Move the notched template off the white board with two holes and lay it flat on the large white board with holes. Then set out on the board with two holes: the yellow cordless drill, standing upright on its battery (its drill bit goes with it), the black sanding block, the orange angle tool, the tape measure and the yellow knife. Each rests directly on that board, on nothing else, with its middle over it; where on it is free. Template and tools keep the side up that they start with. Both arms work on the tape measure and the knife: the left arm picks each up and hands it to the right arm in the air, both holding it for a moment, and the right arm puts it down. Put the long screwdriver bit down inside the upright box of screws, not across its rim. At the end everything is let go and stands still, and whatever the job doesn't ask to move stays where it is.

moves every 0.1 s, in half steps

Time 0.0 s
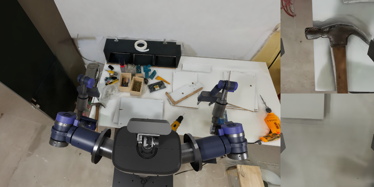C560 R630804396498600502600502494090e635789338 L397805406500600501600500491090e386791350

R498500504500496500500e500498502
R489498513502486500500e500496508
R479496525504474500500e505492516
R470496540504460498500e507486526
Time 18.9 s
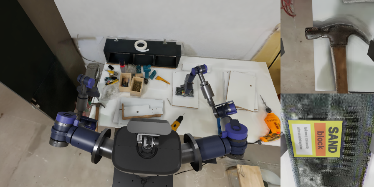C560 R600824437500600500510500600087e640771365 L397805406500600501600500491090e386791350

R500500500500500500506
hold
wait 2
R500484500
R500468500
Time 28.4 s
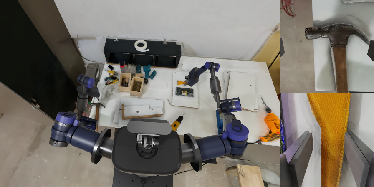C560 R603823460466594508519499598031e644763370 L397805406500600501600500491090e386791350

R500506500500500500516
R498502500500500500516
R500500500500500500507
hold
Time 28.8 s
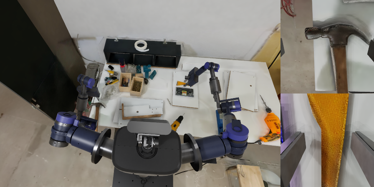C560 R602823460466594508519499598047e644763370 L397805406500600501600500491090e386791350

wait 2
R500486500
R500472500
R479446491500500500523
R461424484500500500523
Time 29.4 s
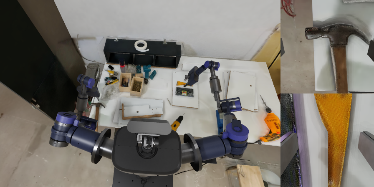C560 R600816458467594507519500598066e644762370 L397805406500600501600500491090e386791350

R475452491500498502508e484498505
R494488498e488502501
hold
hold
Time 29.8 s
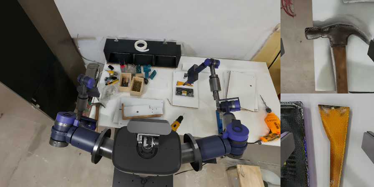C560 R598811458465594507519499598070e643762371 L397805406500600501600500491090e386791350

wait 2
L500500502500502500500e500500502
L505502510500508500500e498496506
L509504522498516498500e497494512
L514506531498524498500e497490520
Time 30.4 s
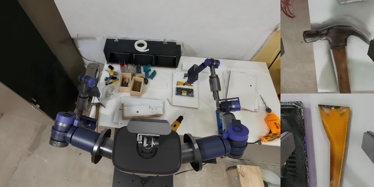C560 R598811458465594507519499598070e643762371 L398806408501600499598499482090e386790351

L516508539498530496500e495486524
L521512547498536494500e494484528
L523512553498540494500e492480532
L523512557498542494500e490476537
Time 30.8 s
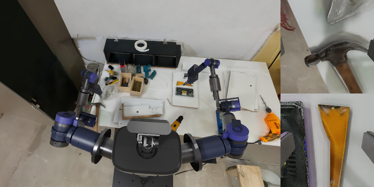C560 R598811458466594507519499598070e643762371 L402809418505600496589494455090e384786357

L523512561498546492500e490474541
L523514563499548488500e488470541
L523514563499548486500e488468543
L523514561499548486500e488464545
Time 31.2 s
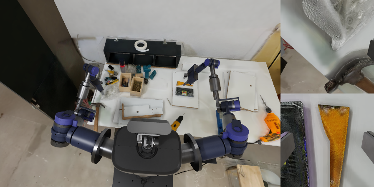C560 R598811458466594507519499598070e643762371 L407812431512599492566486426090e382780366

L521512561501548484500e486462545
L517512561501546482500e486460543
L513510561503544482500e486458543
L511508559505540480500e486458541
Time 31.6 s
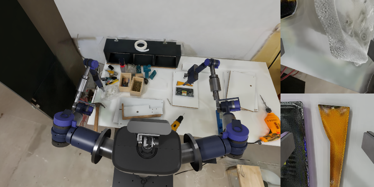C560 R598811458466594507519499598070e643762371 L411816444522597487534480408090e379772375

L507506556507538480500e484458537
L503502554509534479500e486458535
L499500552509530479500e486458533
L497500550511526479500e486458531
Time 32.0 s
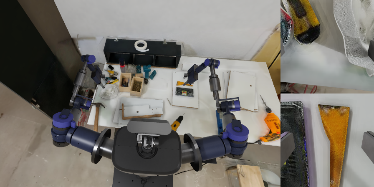C560 R598811458466594507519499598070e643762371 L412816454534593486506483402090e376764382

L495496548511522481500e487460527
L492496544511520483500e489462525
L492494540513518483500e489466521
L490494537511514485500e489472515
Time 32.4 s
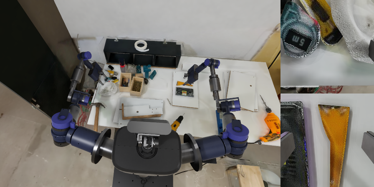C560 R598811458466594507519499598070e643762371 L411816463544589488490492401090e374757386

L490494531509510489500e491476513
L491494525510506491500e492482508
L493496518508504494500e494490504
L495498510504502496500e496492504
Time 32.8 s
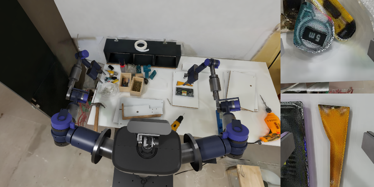C560 R598811458466594507519499598070e643762371 L409815468549587491485498401090e372753388

L498498504e498496502
hold
hold
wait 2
L500500498500500500460
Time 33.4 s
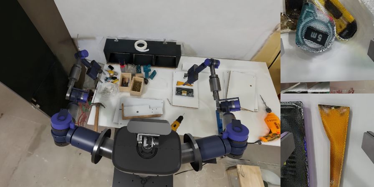C560 R598811458466594507519499598070e643762371 L409815468549587491485499401081e372753388

L500502496500500500460
L502502496500500500460
L502500496500500500460
L500500494500500500460
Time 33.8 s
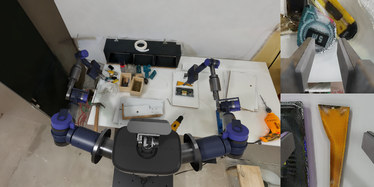C560 R598811458466594507519499598070e643762371 L409815468549587492485500401012e372753388

L500502494500500500477
L500502494
L502502496
hold
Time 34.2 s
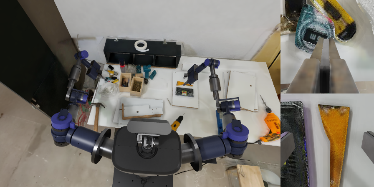C560 R598811458466594507519499598070e643762371 L409815468549587492485500401000e371754387

L500502496
L500502494
L502502494
L502502496
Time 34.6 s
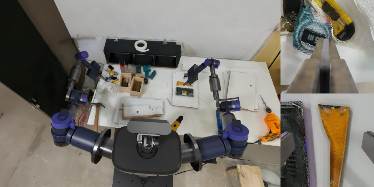C560 R598811458466594507519499598070e643762371 L410815467549587493485500401000e371755386

L500502496
L500502494
L502502494
L502502494
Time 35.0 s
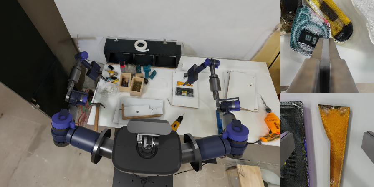C560 R598811458466594507519499598070e643762371 L410816466549587493485500401000e370756385

L502502496
L500502496
L500502496
L500502494
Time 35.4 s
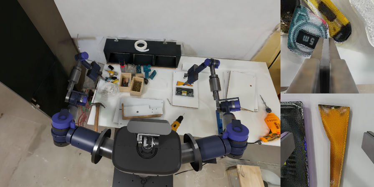C560 R598811458466594507519499598070e643762371 L410816465549587493485500401000e370757385

L500502494
L500502494
L500502496
L500502496
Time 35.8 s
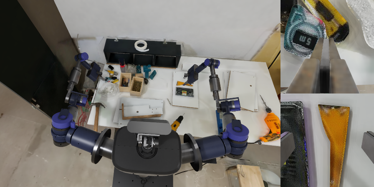C560 R598811458466594507519499598070e643762371 L410816464549587493485500401000e370758384

L500502494
L502502494
L500504496
L500504496
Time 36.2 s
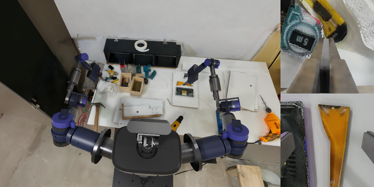C560 R598811458466594507519499598070e643762371 L410817463549587492485500401000e369759383

L500502496
L502502496
L502504496
L500504496
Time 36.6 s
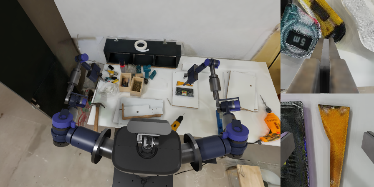C560 R598811458466594507519499598070e643762371 L410817462549587492485500401000e369760382

L500502494
L500502494
L502504496
L500504496
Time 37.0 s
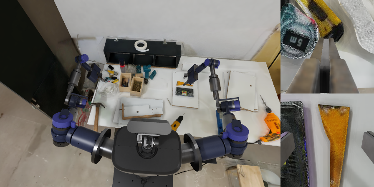C560 R598811458466594507519499598070e643762371 L410818462549587492485500401000e369760381

L500504496
L502504496
L502502496
L500502496
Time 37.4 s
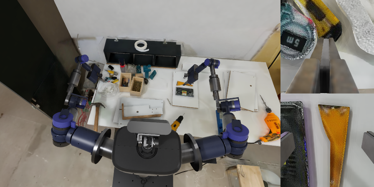C560 R598811458466594507519499598070e643762371 L410818461549587492485500401000e368761381

L500504496
L500504496
L500504496
L500502496
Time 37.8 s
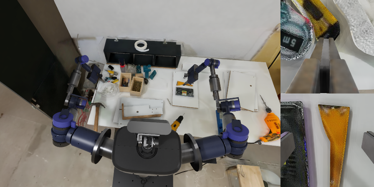C560 R598811458466594507519499598070e643762371 L410819460549587492485500401000e368762380

L500504494
L500504494
L500504496
L500504496
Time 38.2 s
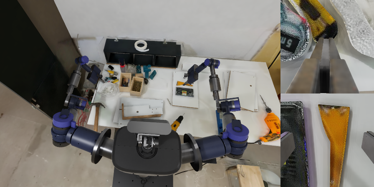C560 R598811458466594507519499598070e643762371 L410820459549587492485500401000e368763379

L500502496
L500502496
L502504496
L500504496
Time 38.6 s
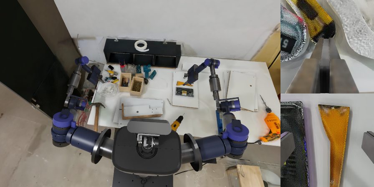C560 R598811458466594507519499598070e643762371 L410821458549587492485499401000e367763379

L500502496
L500500496
L500500494
L500500494
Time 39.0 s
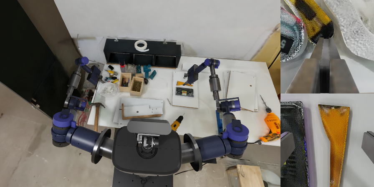C560 R598811458466594507519499598070e643762371 L411821458549587492485500401000e367764378

L500500494
L502500494
L502500494
L500500496
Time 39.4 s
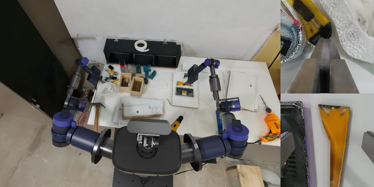C560 R598811458466594507519499598070e643762371 L411821457549587493485500401000e367765377

L500502494
L500500494
L500500494
L500500496
